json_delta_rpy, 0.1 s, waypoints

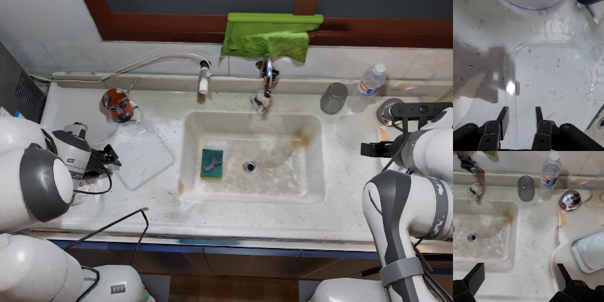R 345 -357 389, 45 -1 -89, 3 -100 2, 88. L 405 390 53, 17 -35 -92, 58 -72 38, 37. Camera -14 -10 1171, 40 3 -92, 4 -100 -1

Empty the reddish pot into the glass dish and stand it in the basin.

{"left": {"position": {"x": -12.3, "y": 9.4, "z": 9.4}, "rotation": {"roll": 0.6, "pitch": 1.6, "yaw": -0.4}, "grip": 0.96}}
